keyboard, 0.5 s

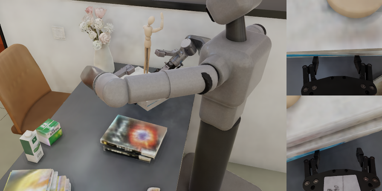R 59 805 1197, -72 60 -35, -44 0 90, 70. L -67 797 1038, 50 74 46, 68 0 -74, 70. Camera 892, 0 60 80, 100 0 0

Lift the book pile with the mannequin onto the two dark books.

R> a9 s23 q3 L> a2 s30 q3
